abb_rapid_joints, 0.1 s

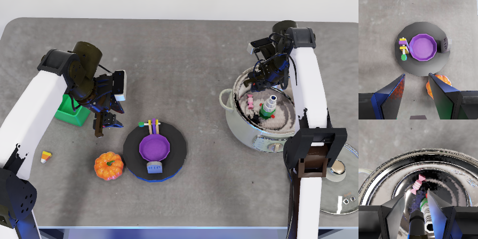R joints 1 137 143 -85 -13 -23, 496 -260 125, 14 20 -97, 43 -89 -13, 32. L joints -17 109 108 -78 23 71, 362 124 182, 1 -42 -91, -100 -2 0, 37. Camera -39 -15 904, 48 -2 -88, -1 -100 1
T_ROB_R: MoveAbsJ [1.1,137.4,143.2,-84.6,-12.9,-23.4], vmax, fine, tool0;
T_ROB_R: g_MoveTo 32.1;
T_ROB_L: MoveAbsJ [-17.4,109.3,108.4,-78.4,23.3,70.8], vmax, fine, tool0;
T_ROB_L: g_MoveTo 37.1;

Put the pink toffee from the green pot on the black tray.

T_ROB_R: MoveAbsJ [1.1,137.6,143.1,-84.6,-13.0,-23.3], vmax, fine, tool0;
T_ROB_R: g_MoveTo 31.2;
T_ROB_L: MoveAbsJ [-15.7,107.3,107.6,-81.4,23.6,73.7], vmax, fine, tool0;
T_ROB_L: g_MoveTo 38.3;
